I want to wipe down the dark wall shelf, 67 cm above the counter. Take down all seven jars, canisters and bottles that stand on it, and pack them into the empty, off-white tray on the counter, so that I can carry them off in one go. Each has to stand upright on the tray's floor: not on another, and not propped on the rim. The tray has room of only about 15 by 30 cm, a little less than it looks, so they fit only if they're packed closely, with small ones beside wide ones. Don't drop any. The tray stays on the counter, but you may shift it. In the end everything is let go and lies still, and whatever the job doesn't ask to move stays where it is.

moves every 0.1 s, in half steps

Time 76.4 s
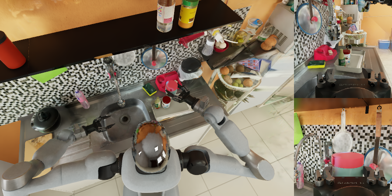C557 R527707402427507568568496573068e637737288 L436759372584521550551500414066e366683266

R522568503499498504490
R525568506
R525572508
R524570510499500504490
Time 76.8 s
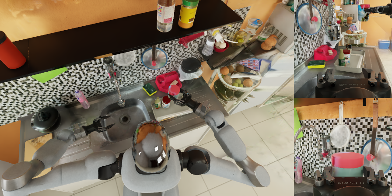C557 R532720403427505568568496573068e634744280 L436759372584521550551500414066e366683266

R522570512
R519572513497502503490e496498476
R517572515
R515574514
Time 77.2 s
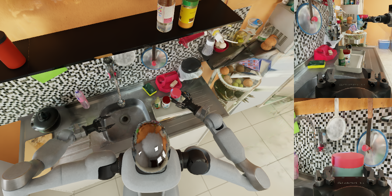C557 R537734407428504569569497572068e633744276 L436759372584521550551500414066e366683266

R515572516496502501490
R512572517
R510572519
R509572521498502501490
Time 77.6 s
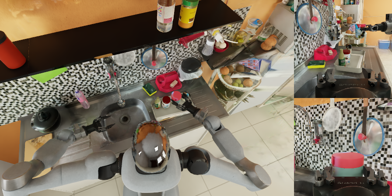C557 R540747411429504571571498571068e633743277 L436759372584521550551500414066e366683266

R509564521
R504554516
R504542516e500508516
R502522509e498512508
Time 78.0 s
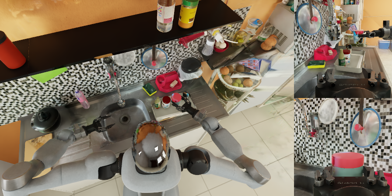C557 R542758414430505571571499570068e634743281 L436759372584521550551500414066e366683266

R500516506
R499516504
R499520504
R497514503
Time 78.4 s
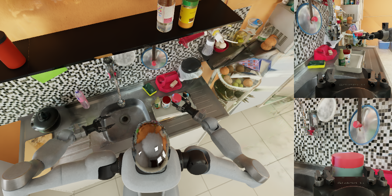C557 R542761415430504571571499570068e634744282 L436759372584521550551500414066e366683266

R497510503
R497508503500500500490
R498508501
R498508501
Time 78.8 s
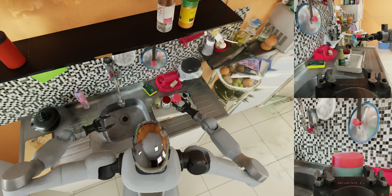C557 R542764416430505572572499570068e634745283 L436759372584521550551500414066e366683266

R500508502
R498504501
R496498499
R494496499
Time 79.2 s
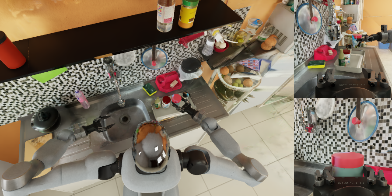C557 R543765417431505572572499570068e634745283 L436759372584521550551500414066e366683266

R495496497
R495496497
R497496497
R495498497
R497498497
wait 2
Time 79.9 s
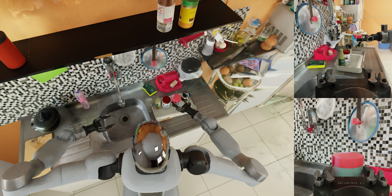C557 R542765417430504571571499570068e634746283 L436759372584521550551500414066e366683266

hold
R498522500
R498544500
R501564504
R500564506
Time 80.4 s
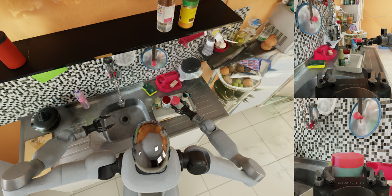C557 R541773416430504571571499570068e632750284 L436759372584521550551500414066e366683266

R498562510
R495558511e473554501
R500552510e474548498
R502548507
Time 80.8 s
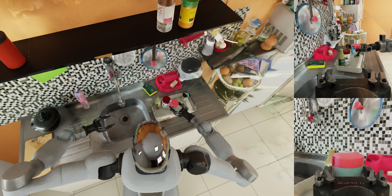C557 R540784417430504571571499570068e628758284 L436759372584521550551500414066e366683266

R505532505
R502526499
R501522496
R500526494
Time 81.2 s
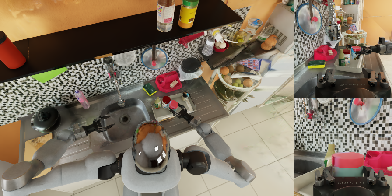C557 R540788417430504571571499570068e626761283 L436759372584521550551500414066e366683266

R501522496
R501518496
R500516498
R501516496
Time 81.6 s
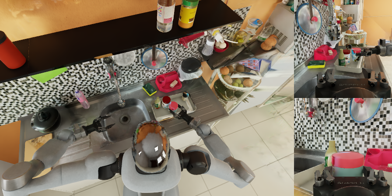C557 R540791416430504571571499570068e626762283 L436759372584521550551500414066e366683266

R501516496
R500516498
R500516498
R502510499
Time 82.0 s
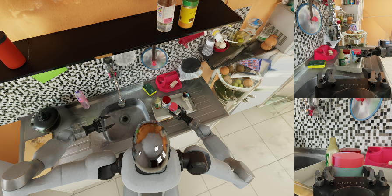C557 R540793416430504571571499570068e625762283 L436759372584521550551500414066e366683266

R502504500
hold
R502504500
R502504500
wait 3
